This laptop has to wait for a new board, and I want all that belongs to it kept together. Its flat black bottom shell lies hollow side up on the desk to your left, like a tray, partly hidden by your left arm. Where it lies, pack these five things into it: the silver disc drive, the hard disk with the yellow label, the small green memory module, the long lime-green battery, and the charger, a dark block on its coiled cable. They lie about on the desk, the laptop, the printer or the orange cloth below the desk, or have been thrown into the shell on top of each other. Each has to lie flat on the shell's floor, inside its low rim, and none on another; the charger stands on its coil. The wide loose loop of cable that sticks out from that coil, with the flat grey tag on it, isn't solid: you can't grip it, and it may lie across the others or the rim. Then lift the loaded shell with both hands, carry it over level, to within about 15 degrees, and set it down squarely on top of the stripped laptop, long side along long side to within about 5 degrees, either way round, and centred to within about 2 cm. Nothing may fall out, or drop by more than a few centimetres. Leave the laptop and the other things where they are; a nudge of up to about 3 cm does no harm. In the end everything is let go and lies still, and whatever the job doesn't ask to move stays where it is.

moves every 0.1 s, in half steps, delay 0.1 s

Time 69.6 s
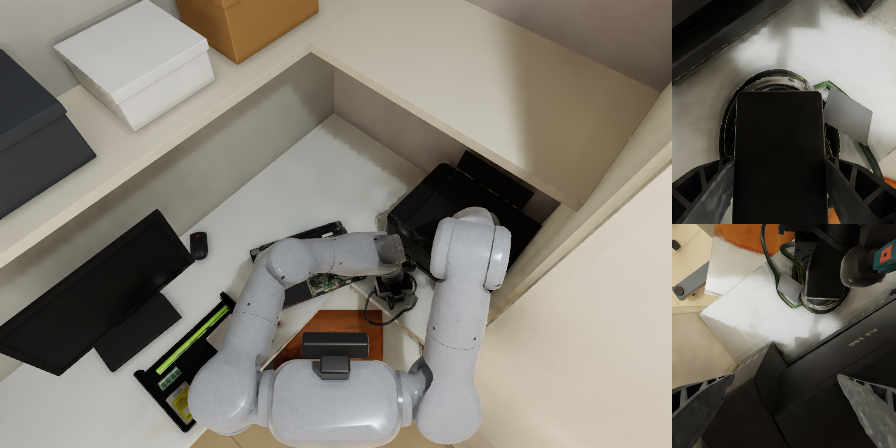C560 R583773366500600499477501597082e556650324 L550811374524597504521499402054e474709344

L500502500500500500487e506490499
L498500500502500500487
hold
hold
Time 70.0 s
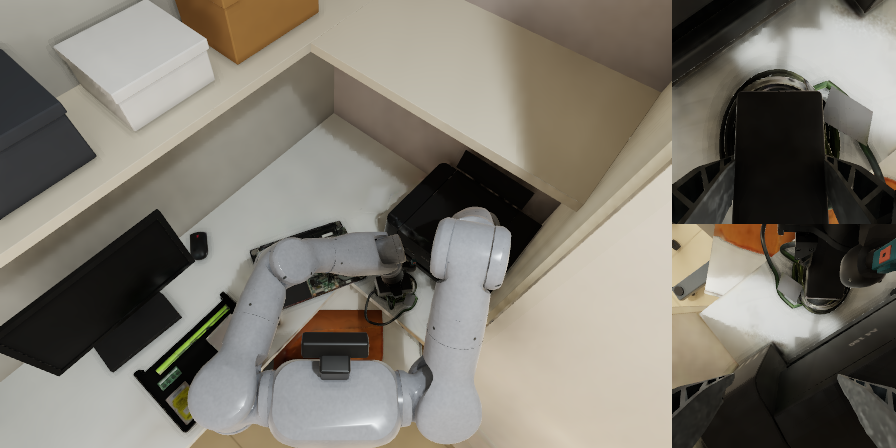C560 R583773366500600499477501597082e556650324 L550811374523597505521500402053e474708344

hold
hold
L500478500
L500454500
L475430492500508500490
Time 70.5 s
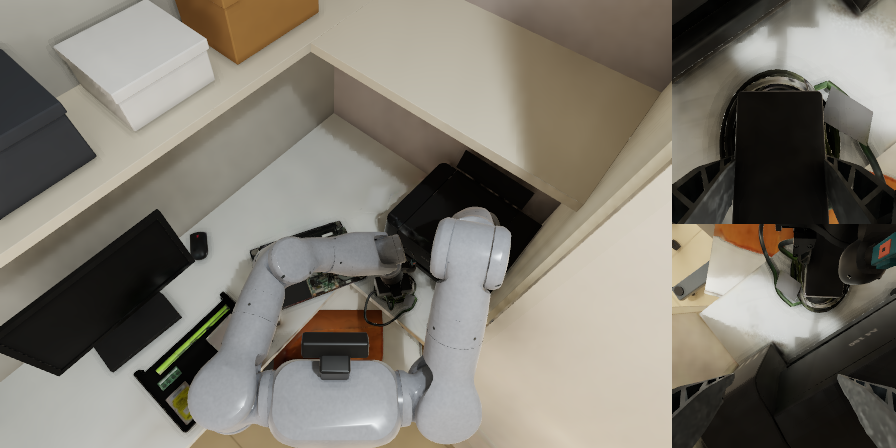C560 R583773366500600499477501597082e556650324 L550809373523597504521499402053e472706345

L446422483500516500490
L408446469500518500490
L389468459502520498490
L376486451500520500490
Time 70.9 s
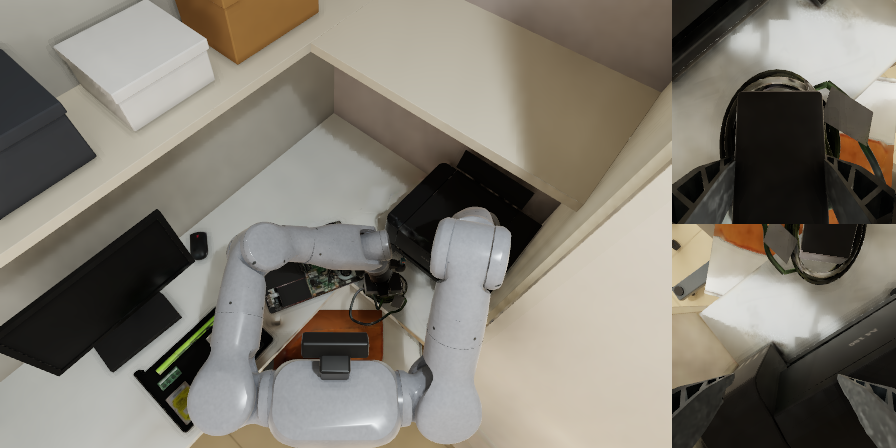C560 R583773366500600499477501597082e556650324 L537798367524597501509499400053e459694346

L378490452500518500490
L379494450500518500490
L377494447498520500490
L377494449498520500490
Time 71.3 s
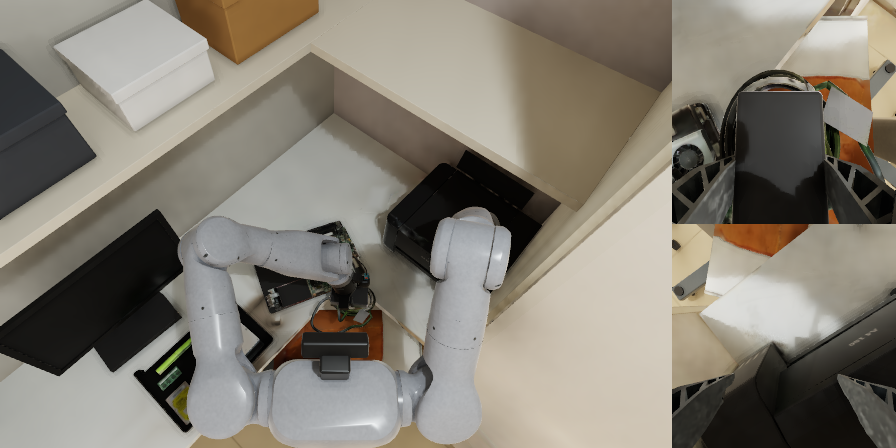C560 R583773366500600499477501597082e556650324 L512797357524597498493500400053e438685342

L378494452500518500490e394482452
L379494450500516500490e394488442
L383496448498516500490
L381496450500518500490
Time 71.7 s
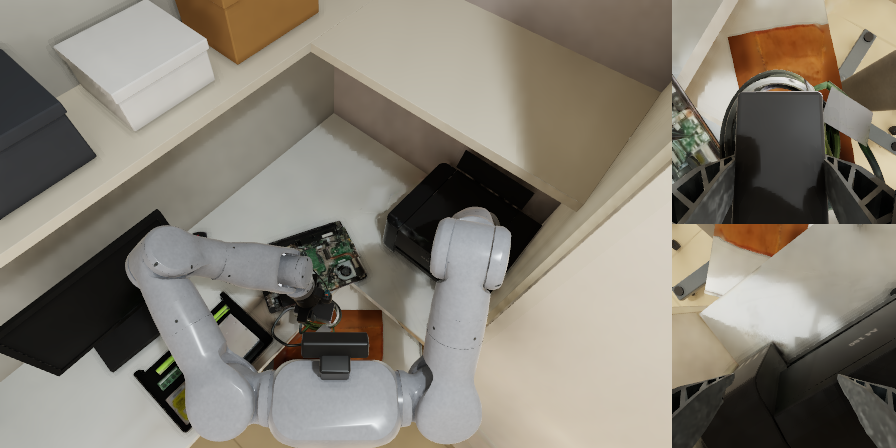C560 R583773366500600499477501597082e556650324 L486797346523597494478499402053e417681332

L381494450500518500490
L381494448498516500490e411494400
L382494452500516500490e413504388
L385496451500514498490
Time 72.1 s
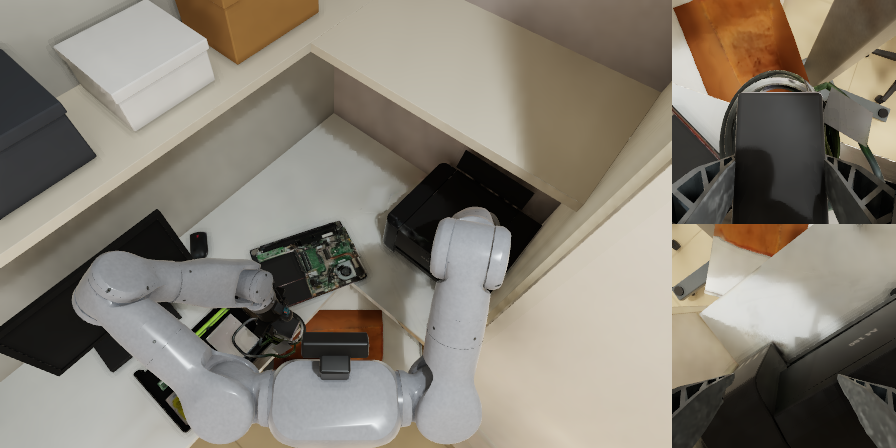C560 R583773366500600499477501597082e556650324 L461796335521597490463499407053e401677314

L385496451500516498490
L387496449500516498490
L387494449502516498490
L388500441502516500490
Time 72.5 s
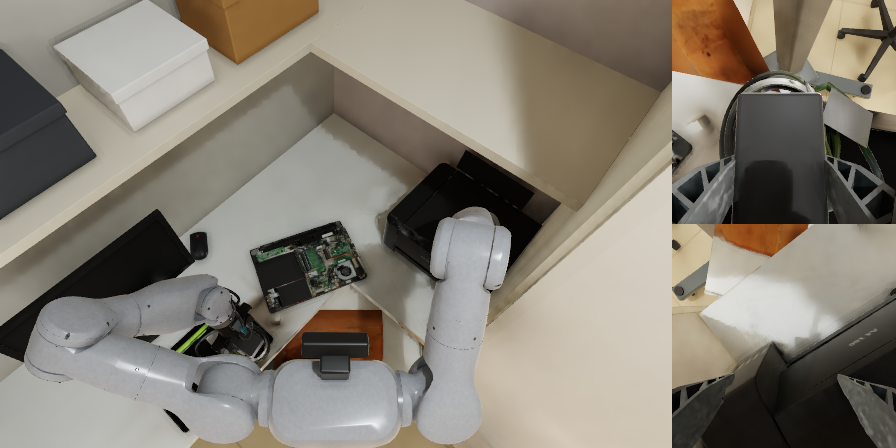C560 R583773366500600499477501597082e556650324 L437796323521597487449500414053e392674294

L385508436501514504490
L398522445499512504490e522466504
L412534457497512504490e507494517
L436532469497510504490
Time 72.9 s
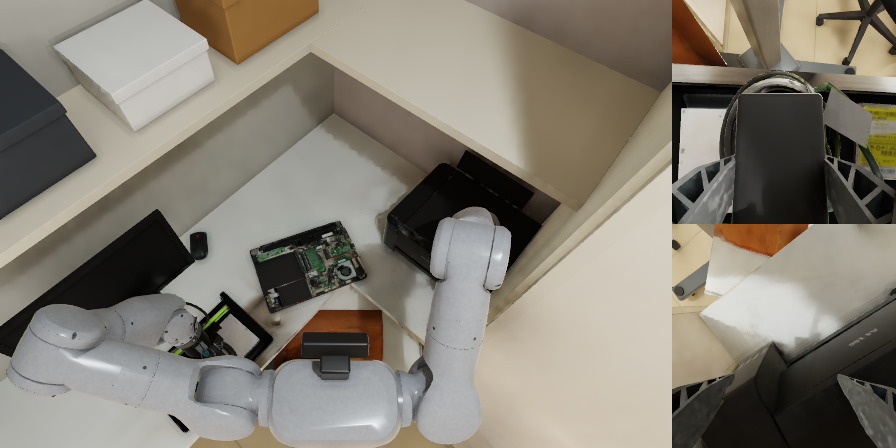C560 R583773366500600499477501597082e556650324 L417800312520597486439501421053e395666288

L461526479
L485512491
L492504499
hold
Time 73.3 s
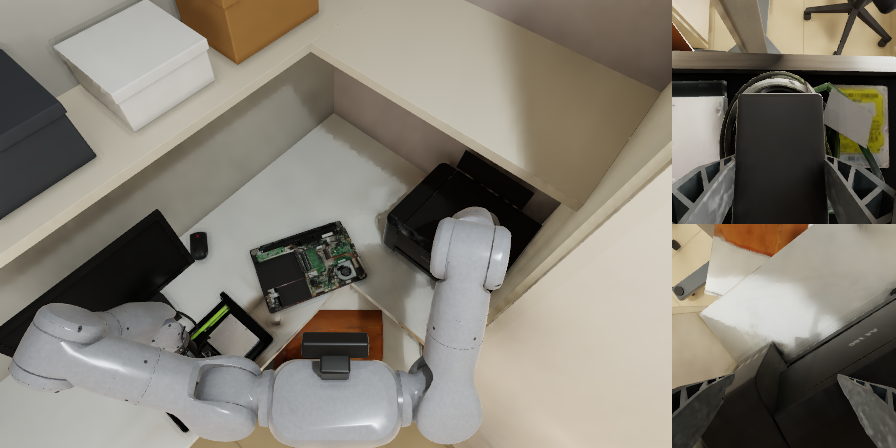C560 R583773366500600499477501597082e556650324 L410804308518597484437499423053e394668289

L497500504
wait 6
L500506502500502500490
L500512502
L500512500
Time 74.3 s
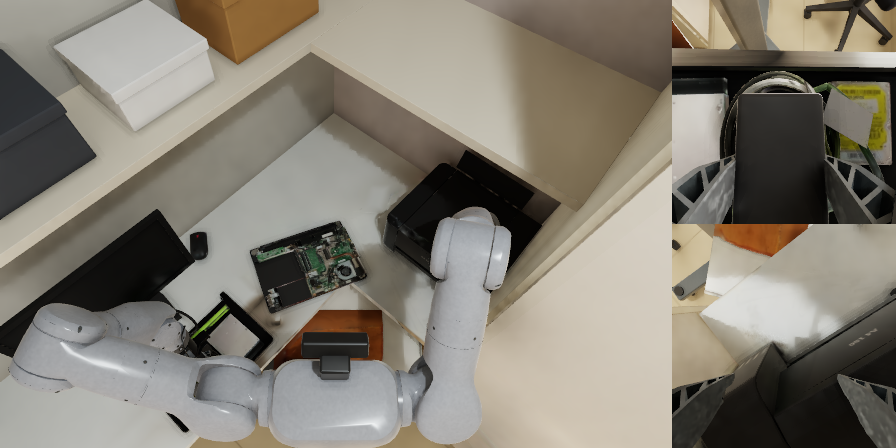C560 R583773366500600499477501597082e556650324 L409804309518597484436500423053e394669290

L498512500
L498514500
L498512498
L500512498
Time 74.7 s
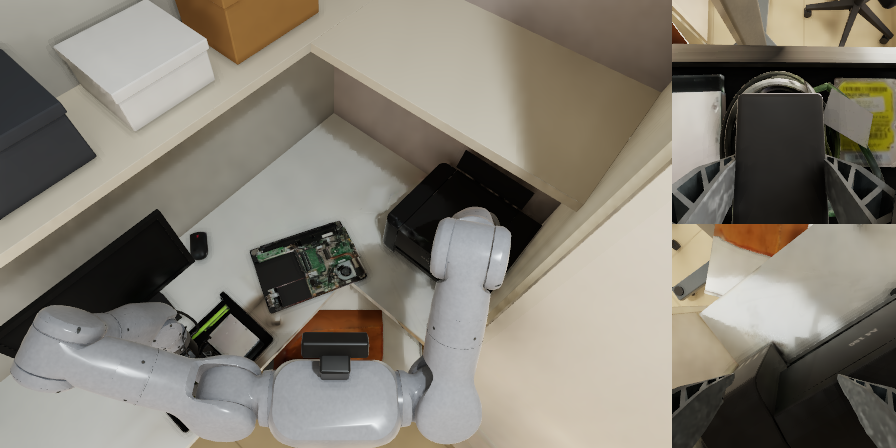C560 R583773366500600499477501597082e556650324 L409807309518597484436500423053e392671290

L498514500
L500514500
L500512498
L500512498
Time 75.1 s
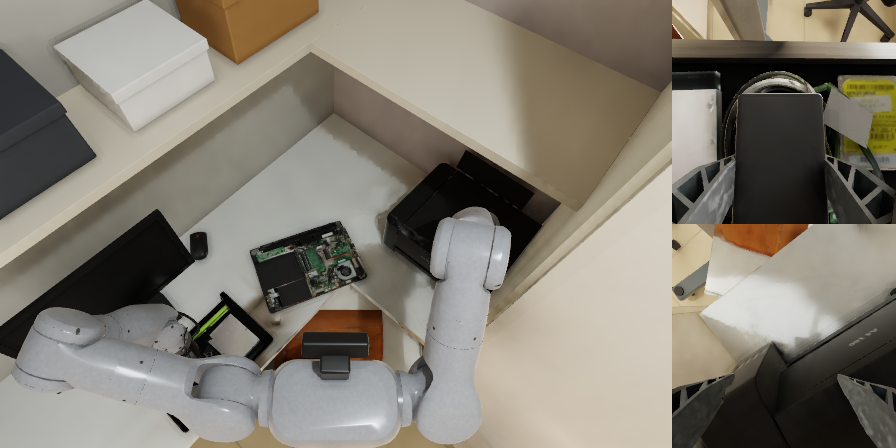C560 R583773366500600499477501597082e556650324 L409809309518597484436500423053e391674290

L498508498500500500517
L498504500500500500517e503500509
L500500500500500500512
L500500500
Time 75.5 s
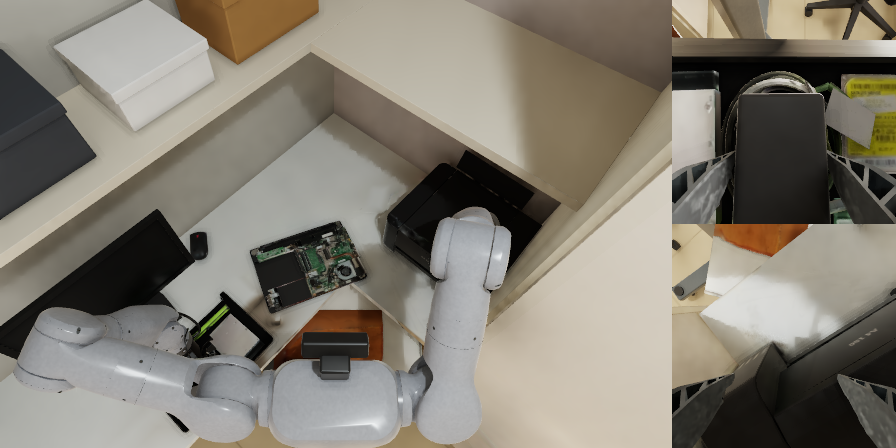C560 R583773366500600499477501597082e556650324 L409811309519597484436500423068e390675290

hold
hold
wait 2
L500482498
L502462498
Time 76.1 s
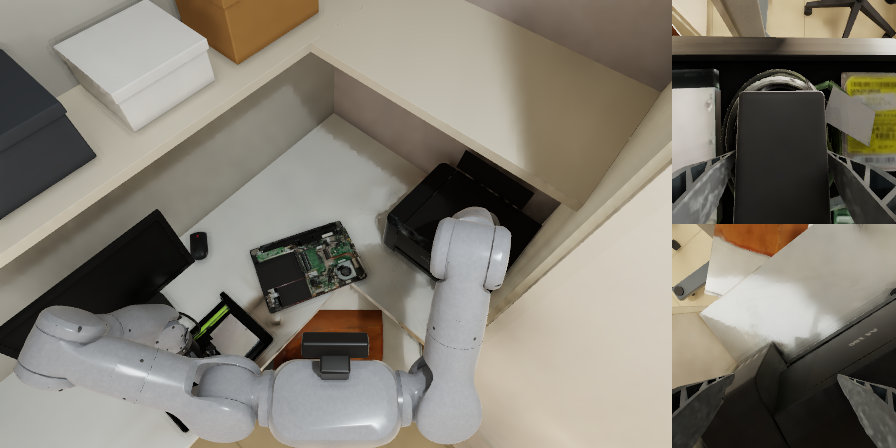C560 R583773366500600499477501597082e556650324 L410810309519597484436500423069e392673291

L487436494504500503500
L474422486507500507500
L437442461510500514460e560420496
L410468441512500514460e547446500
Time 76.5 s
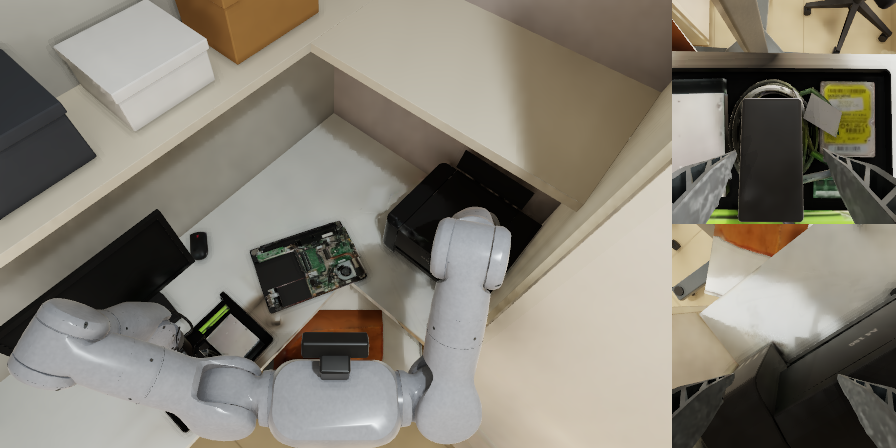C560 R583773366500600499477501597082e556650324 L406798307516598488436501423062e398662289

L399502423507498517472
L400524429507498517490
L424542443508498511500
L439552453509498510500e468546519
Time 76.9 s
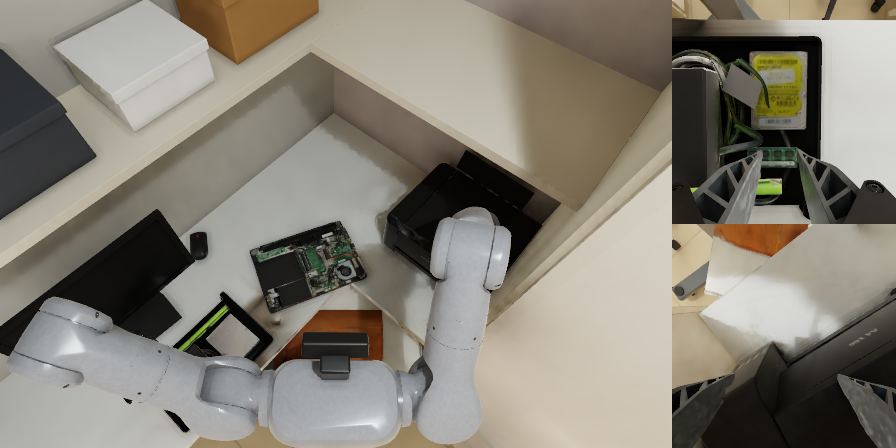C560 R583773366500600499477501597082e556650324 L387800294505600496435500424027e401658289

L463546466505498507500e475542526
L475534467499498506500
L490518488
L497506495
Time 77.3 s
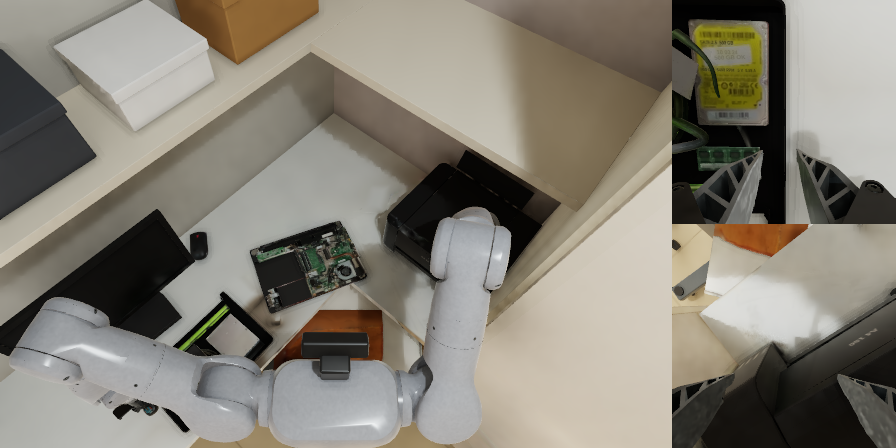C560 R583773366500600499477501597082e556650324 L379808288500600500436500423026e396666291

hold
hold
R493502507502500500500e498500500
R474508520506500503500e493504505
R447516538511502508500e488508510
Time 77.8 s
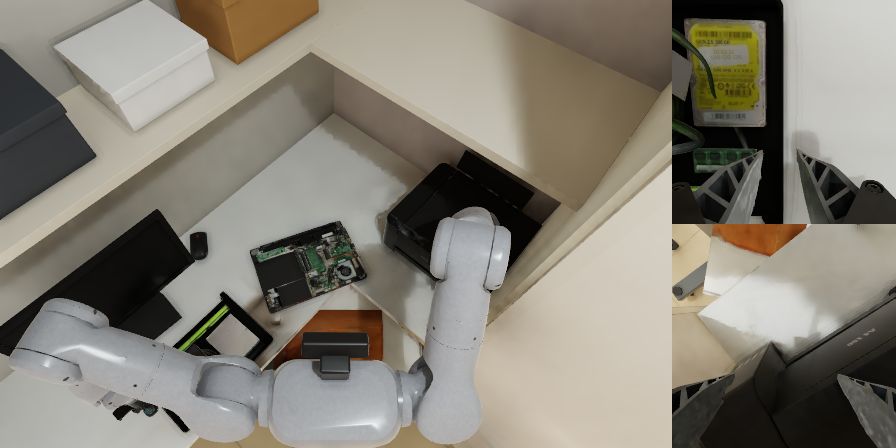C560 R582773367499600501478499597082e555650324 L379808288500600500436500423026e395666291

R420524554514504512500e483514517
R394530564516504515500e478520523
R371536568517506517500e471524526
R349540566519510521500e467530527
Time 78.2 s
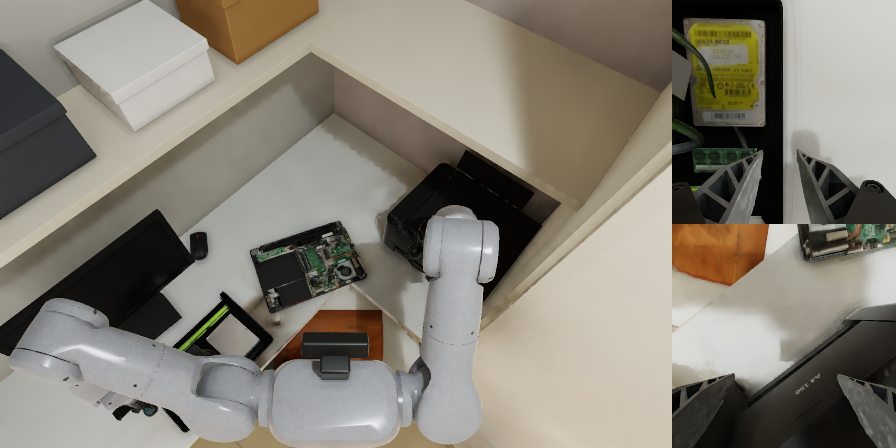C560 R564778379490599513483485598082e552653327 L379808288500600500436500423026e395666291

R334542558516512525500e465534529
R321542543514514529500e463538530
R313542530509520530500e461542528
R310544509503522529500e459546528
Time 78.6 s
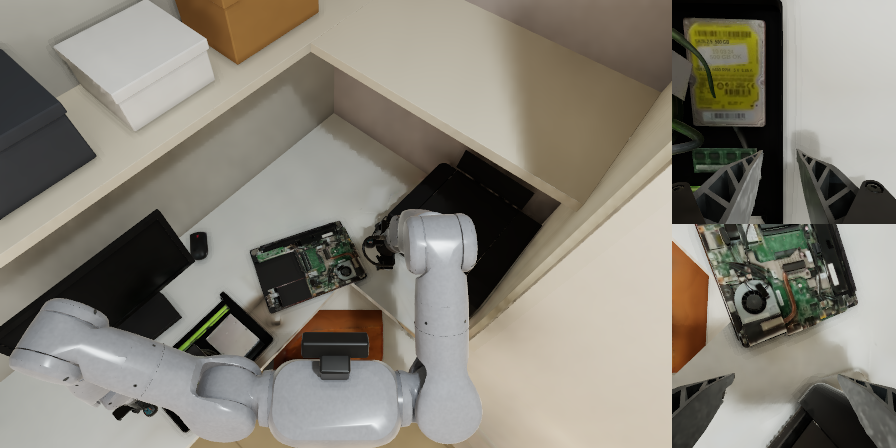C560 R529786392474592528501471596082e545660333 L379808288500600500436500423026e395666291

R311544489499524528500e457548525
R317544466491528527500e458550523
R325542445486528526500e458550519
R336540426480528523500e459550516
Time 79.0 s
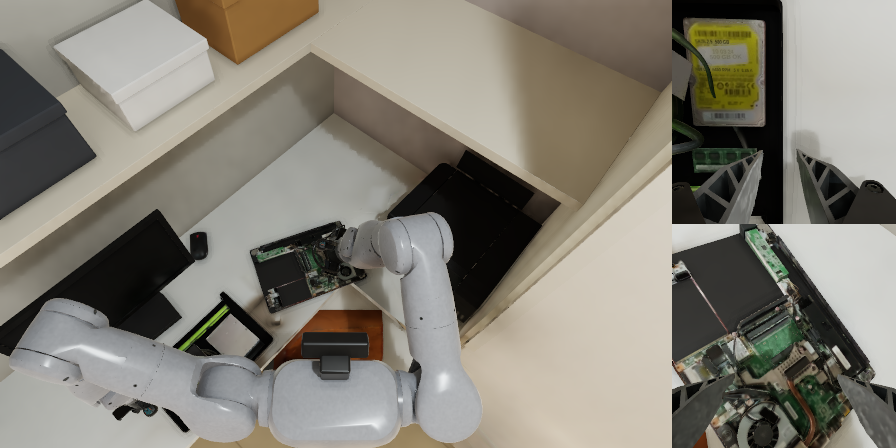C560 R492793391462586535528475593082e537669338 L379808288500600500436500423026e395666291

R351538409475528518500e462548512
R365532397471526514500e464546510
R381528387468524511500e466544507
R395520385468520509500e469540503
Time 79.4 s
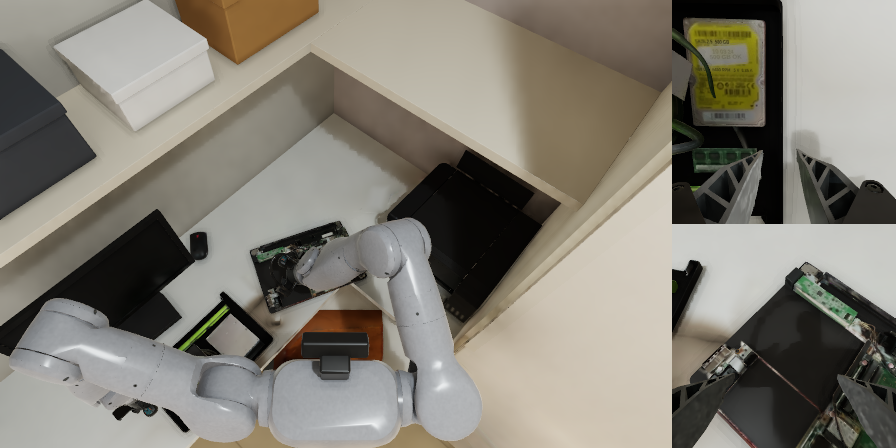C560 R463800373460587528551496586082e530678340 L379808288500600500436500423026e395666291

R411514388468516507500e471534501
R428508397471512503500e476530500
R443502414477508502500e482524499
R458498434482506501500e486518500
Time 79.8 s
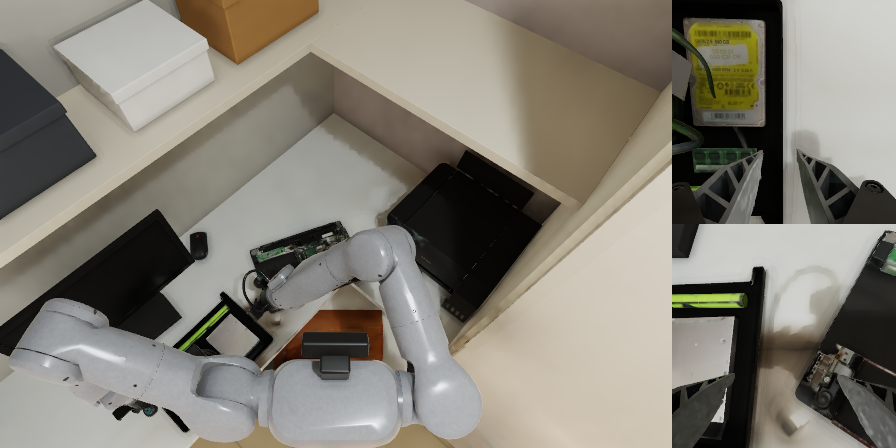C560 R447802353459590515561515578082e525685340 L379808288500600500436500423026e395666291

R476500460488504500500e492510499
R489500482e496504499
R497500493
R497500495
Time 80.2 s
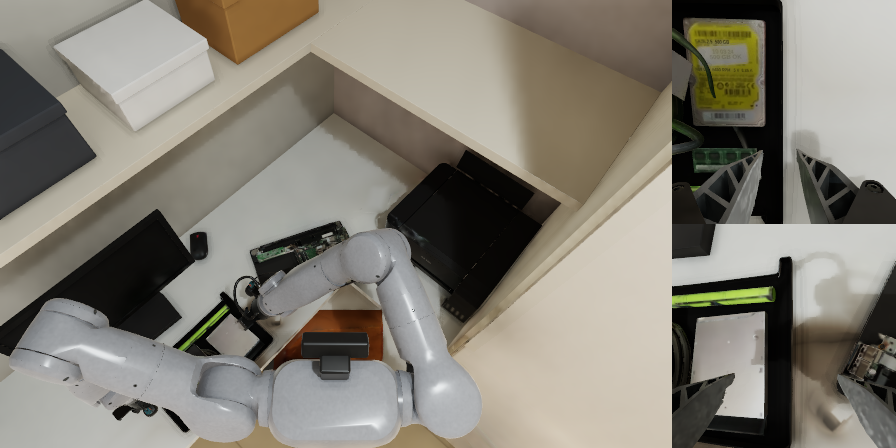C560 R443802346459591509563521575082e523687340 L379808288500600500436500423026e395666291

R497500495
R499500496
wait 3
R498508498502500500460 L500504500
R498514498502500498460 L498508500
R502524498503500496460 L498514500
R502526502505500495478e501532508 L498516500
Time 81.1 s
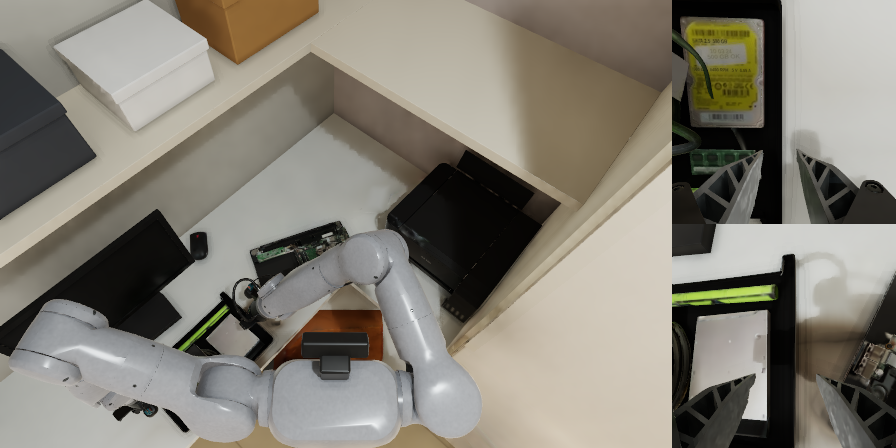C560 R442804345459591510563520575042e523689340 L379809288500600500436500423026e395667291

R502530502505500495491e501536508 L498518500e493518517
R496528497502504498500 L498518500e495520519
R498528502505502497500 L498518498
R500530498505500495500 L500520500
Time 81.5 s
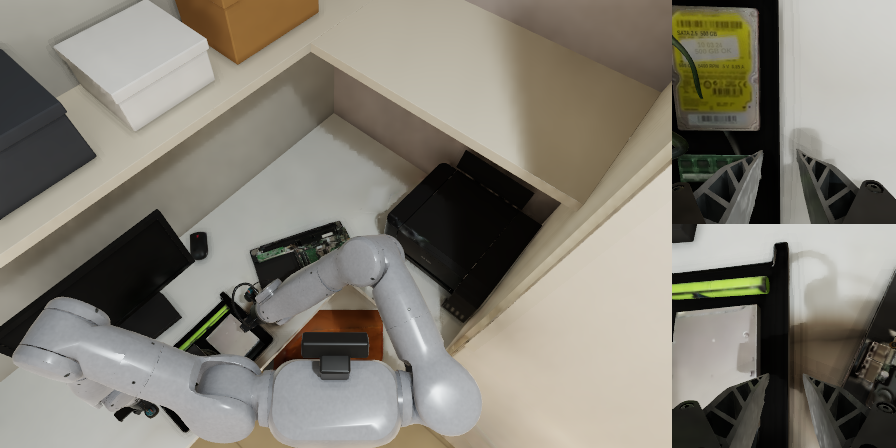C560 R442809345462592514565515575027e521694341 L378813288500600500436500423026e393671293

R502528500 L500518502
R500526500 L502514502
R502520502 L500510502
R502516502 L500508500
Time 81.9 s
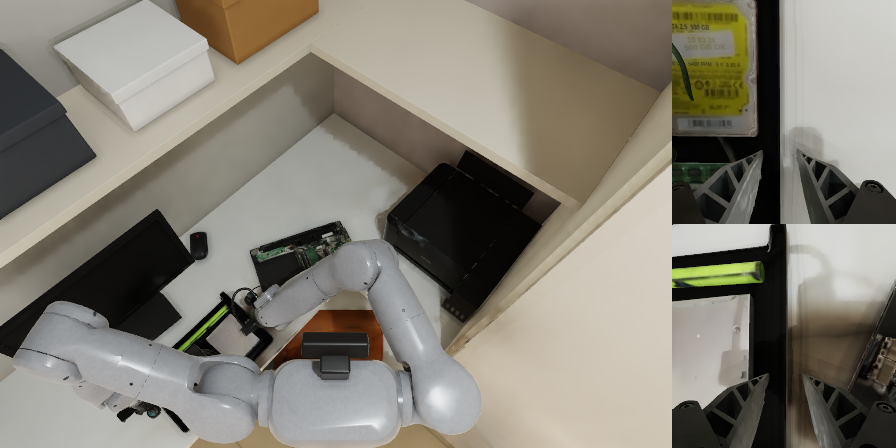C560 R442814345464592515565513575027e519697340 L378816288500600500436500423026e392673292

R502508502500500500473 L500504500500502500474
R500504502500500500473 L500502500500500500474
R500500502500500500488 L500500502500500500488
R503502507
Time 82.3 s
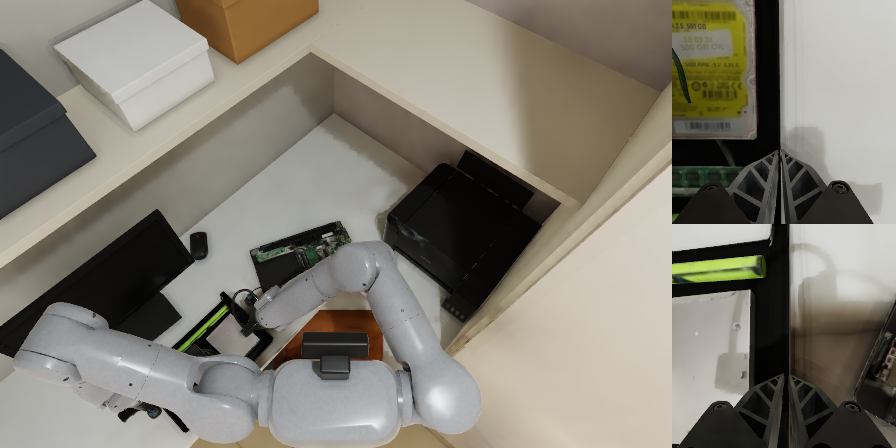C560 R442816345464592515565513575002e518699340 L379817288500600500436500423002e391674292

R503502507
R503502507
R503502507
R503500507
R503500507
R503502507
R503502507
R503500507
R503500507
R503502507
R503502507
R503500507
R503486507 L498486500
R503472507 L498472500
R507450509502504500499 L499450506
R510434512502506502499 L500436512500504500499
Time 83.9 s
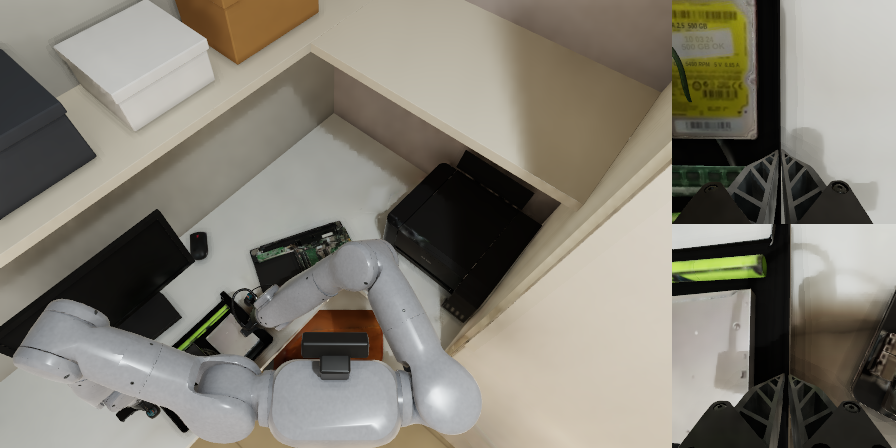C560 R442813344465592514565513575002e520696340 L379813288501600500436500423002e393671293

R535436534502508502499 L517442541502508500499e550448541
R556446552504512501499e568458519 L534452566502512502499e551454545
R576468567504514501499e576470521 L551472583500514500499
R580482570500514502499 L556486588498514500499
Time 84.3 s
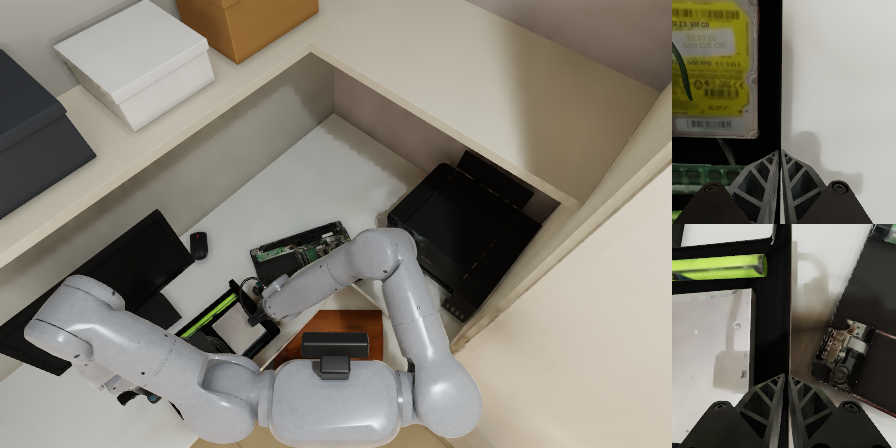C560 R451803349465592517569513571002e529688343 L384803298500600500432500427002e402662300

R585492575502516500499 L561496595500514500499
R585494575502516500499 L561498597502514500499e524496538
R585494573502514500499 L562498593502514498499e527500547
R585494573502514500499e547474498 L562498591500516500499
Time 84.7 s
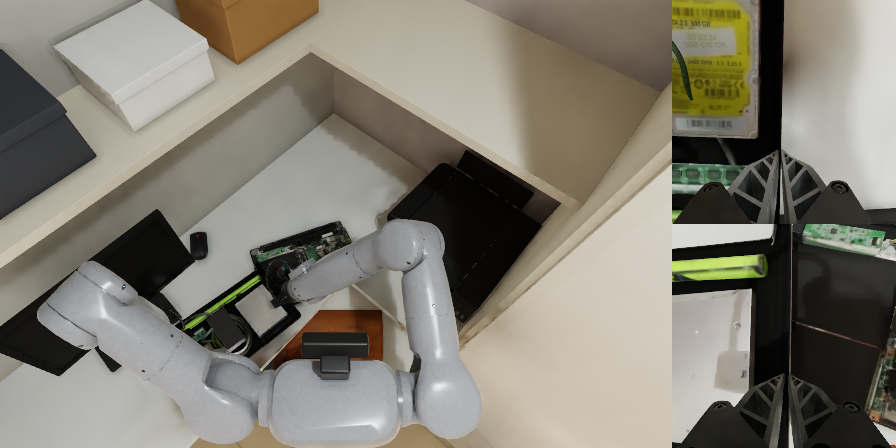C560 R467802362467592520575513564002e541684345 L396802317500600500426500433002e406660305

R584494571502516500499e541476497 L562500593500516500499
R583492573502516500499 L561500597500516500499
R581492572502514500499 L561500597500514500499
R583492574504514501499 L561498599502514500499
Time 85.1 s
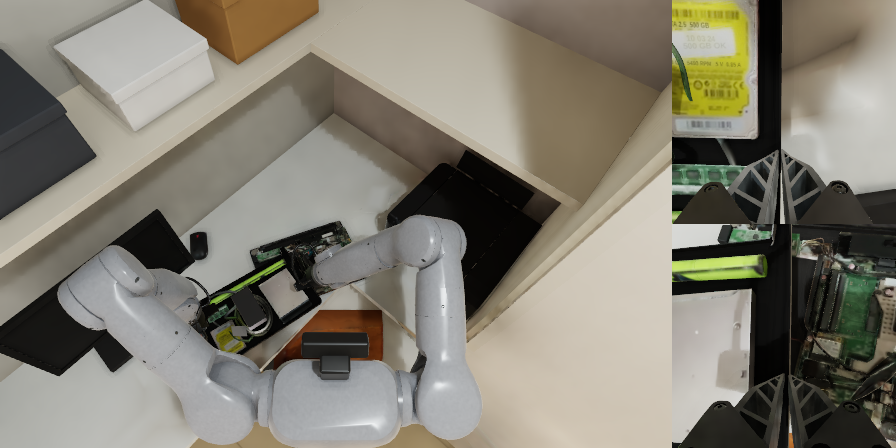C560 R484802374469592522581514557002e551681345 L408802336500600499419500441002e410662313

R581492572504516501499 L561498597502514500499
R584494571502516500499 L563500598500514500499e545516556
R584494571502514500499 L563500598500516500499e549520557
R581492572502514500499e527494494 L563500600502516500499
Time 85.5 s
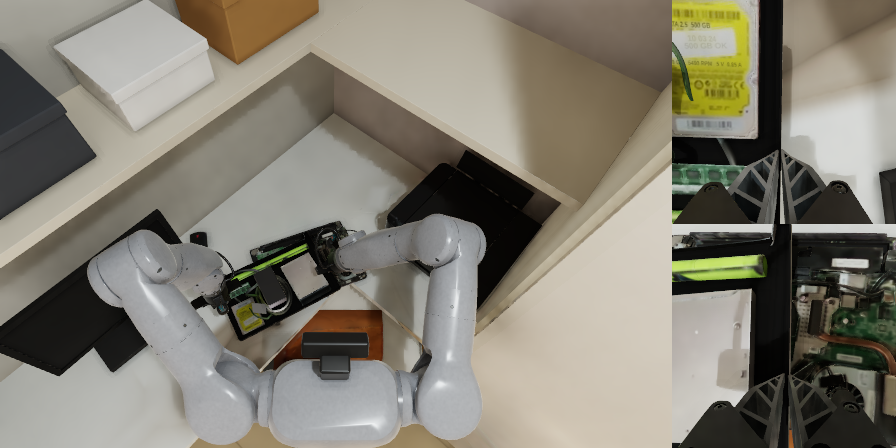C560 R500802387471592525586514549002e559681344 L421802355500600499414500448002e417666323

R580494570502516500499e521498495 L563502598502514500499
R580494570504516499499 L563502598502514500499
R571502562504514501499 L557508586502512500499
R564510555502512500499 L548514575500510500499
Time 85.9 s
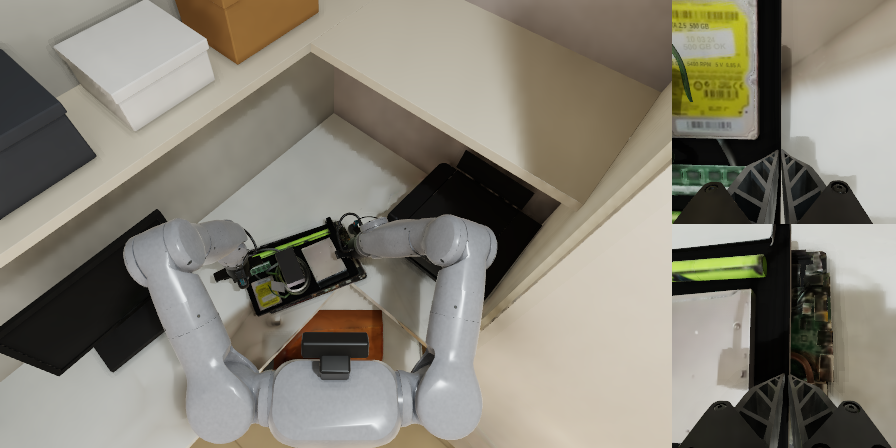C560 R515802399473592528590513541002e564682344 L434802375501600500410500457002e426671333

R541524533500508500499 L531528546500508500499
R523532520 L514536525
R509528506 L503530507
R505516507 L499518504
